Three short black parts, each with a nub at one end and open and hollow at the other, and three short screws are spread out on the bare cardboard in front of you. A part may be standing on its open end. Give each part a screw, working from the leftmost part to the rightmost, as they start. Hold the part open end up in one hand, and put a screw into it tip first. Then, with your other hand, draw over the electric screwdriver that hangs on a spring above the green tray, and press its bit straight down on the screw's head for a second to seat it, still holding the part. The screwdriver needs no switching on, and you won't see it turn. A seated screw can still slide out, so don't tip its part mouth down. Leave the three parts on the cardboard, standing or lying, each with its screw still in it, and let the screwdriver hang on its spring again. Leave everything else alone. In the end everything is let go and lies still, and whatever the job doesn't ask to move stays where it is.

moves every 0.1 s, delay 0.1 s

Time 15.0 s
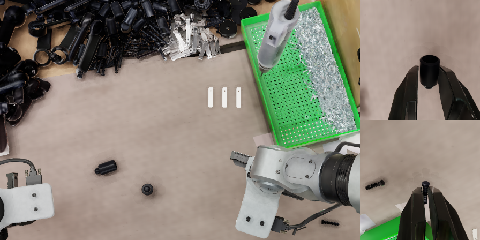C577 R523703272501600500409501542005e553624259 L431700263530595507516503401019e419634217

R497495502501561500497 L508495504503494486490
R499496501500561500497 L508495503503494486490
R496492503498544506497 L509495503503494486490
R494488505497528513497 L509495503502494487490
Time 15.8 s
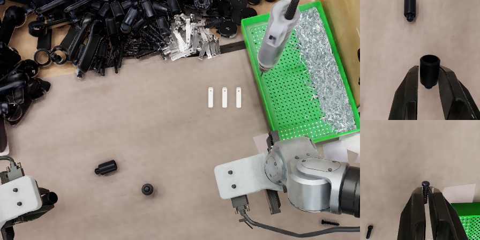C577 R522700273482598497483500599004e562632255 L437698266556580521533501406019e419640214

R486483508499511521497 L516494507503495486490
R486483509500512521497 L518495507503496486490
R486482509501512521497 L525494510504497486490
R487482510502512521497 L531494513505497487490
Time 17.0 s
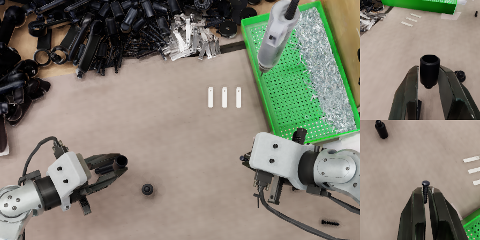C577 R515690280429566522531501595005e576637239 L469693281583537541545498411019e425660217

R491479510508508514496 L526498507504501493490
R491478511509508513496 L524499508504500494490
R492481509509509515496 L528497511506499492490
R494484506507507513496 L524496509505500493490e517518506
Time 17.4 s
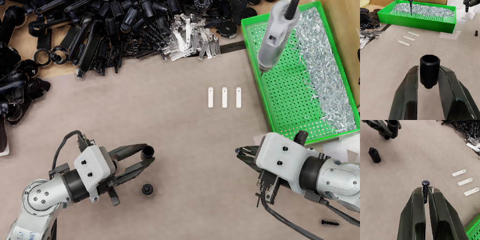C577 R513686282422552536542500591005e578641235 L480692285587524544546497411019e430668220

R494483506507507512496 L522498508505500494490
R495483507508507511496 L520497508505500495490
R494484505507507512496 L523496510505500494490
R494486504506504508496 L515497505504500497490
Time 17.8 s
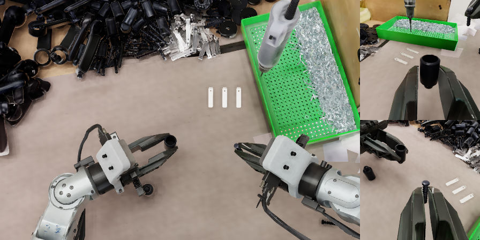C577 R512683284421539546551501586005e578643233 L488692289588513546547497412019e437674222

R495487504505504507496 L512498504503500497490
R496489503505504506496 L512497503504500497490
R495489502505503507496 L513496504504501497490
R496489502505503506496 L511496503504501497490
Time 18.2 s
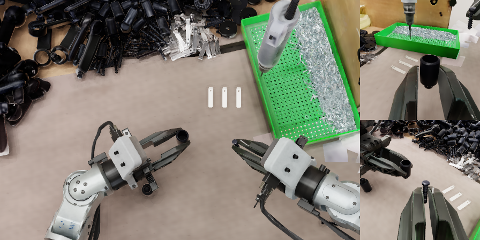C577 R511681285421532552556501583005e578645232 L493692291588508547548496412019e441676224

R497489502504502505496 L509496503503501498490
R498491502503502504496 L508496502503500498490
R497491502503502505496 L508496501503501499490
R497491502503502505496 L508496501503501498490
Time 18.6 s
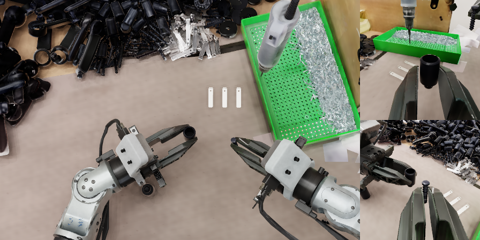C577 R510680285421527555558501582005e578647231 L495692292588504548548496412019e443678226

R498491502504502504496 L508496502503501498490
R499492502503501503496 L506496501
R498494501502501502496 L504496500
R498494501 L503496499
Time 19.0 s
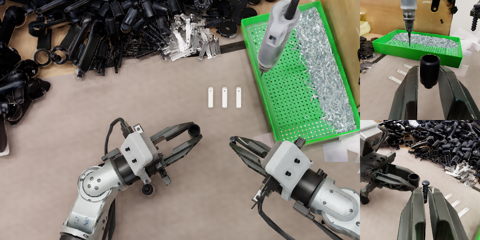C577 R510679285422524558560501580005e578648231 L497692293587502548548496413019e445678226

R498494500 L503495499
R498494499 L503495499
R499496500 L503495499
R500498500 L502495499
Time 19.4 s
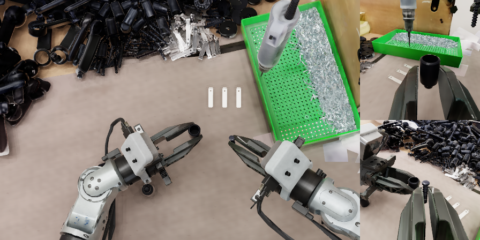C577 R510678286422523558560501580005e578648231 L497692293588502548548497412019e445678226

L502496499
hold
hold
hold
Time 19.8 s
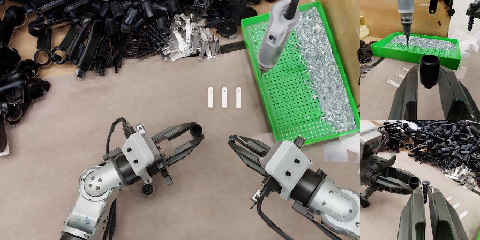C577 R510678286422522558560501580005e578648231 L498690292588501547547498412019e445678227

hold
R490500504502500503496
R480500508504499506496
R475500511506500507496
R479500511506500506496
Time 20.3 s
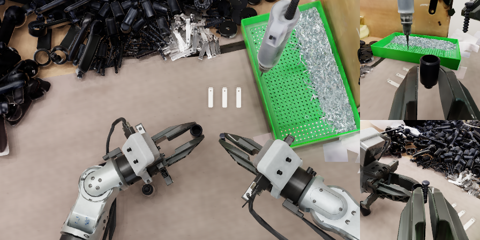C577 R505678287420517558559502580005e575652232 L498690292588501547547498412019e445678227

R483501508504500504496
R486502507504500503497
R488502505503500503496
R489502504503500503496
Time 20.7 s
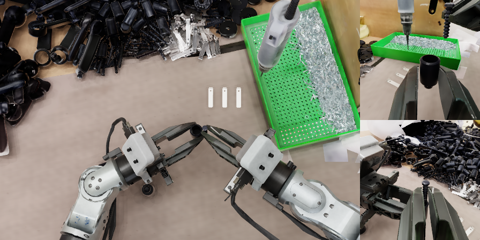C577 R499678290420509559560502580005e571658235 L498690292588501547547498412019e445678227

R491501504
R492501503502499501496
R495503502
R496505500
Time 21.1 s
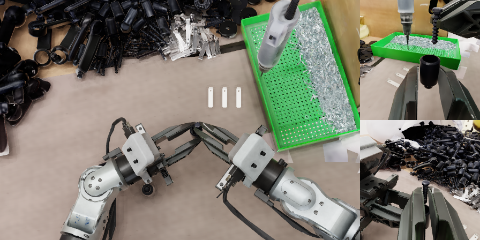C577 R497679291420506560560501580005e568660236 L498690292588501547547498412019e445678227

R497506499
R497504498
R498503498
R497501498
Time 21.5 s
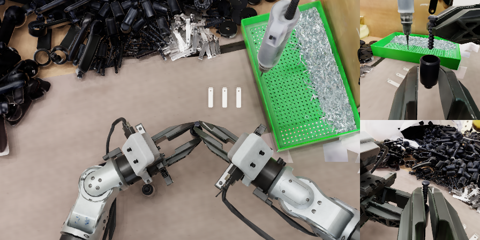C577 R497680292420506560560500580005e567661236 L498690292588501547547498412019e445678227

R497501498
R497501498
R497501498
R498500498
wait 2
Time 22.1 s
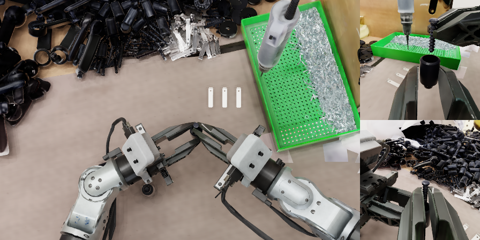C577 R496681291420506560560501580005e567661236 L498690292588501547547498412019e445678227

hold
R499500500
R499501501
R499504501
R501507501
R501508501
R501509500
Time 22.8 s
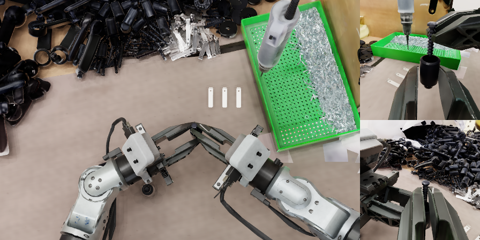C577 R496682291420505559559500581005e566662236 L498690292588501547547498412019e445678227

R501509500
R502508500
R502506500
R501504500
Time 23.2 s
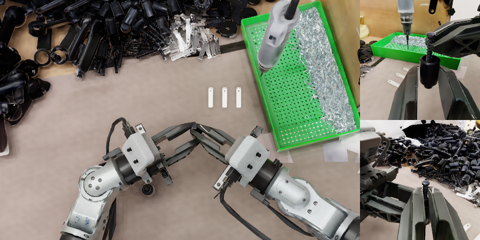C577 R496684292420505559559500581005e565663236 L498690292588501547547498412019e445678227

R501503500
R501503500
R501503500
hold
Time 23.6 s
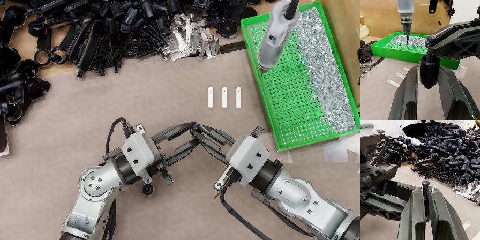C577 R496684292420506559559500580005e565663236 L498690292588501547547498412019e445678227

hold
hold
hold
R500500499500500500540
R501500499500500500540
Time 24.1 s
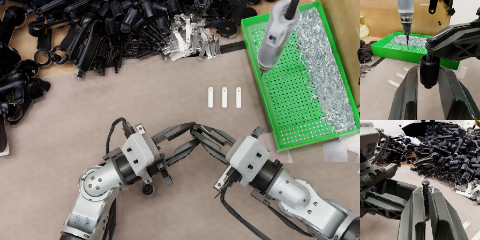C577 R496685292420506559560500580009e565663236 L498690292588501547547498412019e445678227

R501500499500500500540
R502499499500500500540
R510493493498503499531
R517487488497506497517
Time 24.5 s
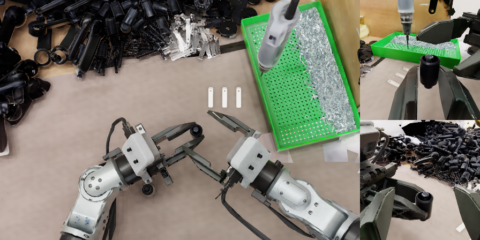C577 R497684291420506560560500580067e566663235 L498690292588501547547498412019e445678227

R527484494495509496505
R531482502494510496500
R525487507495509498500
R524490513495508498500
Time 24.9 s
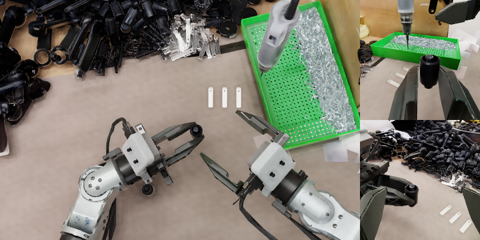C577 R507680289427514566567500574078e574655232 L498690292588501547547498412019e445678227

R526492520495508498500
R533493525496509496500
R532491526496509497500
R535492528496510496500
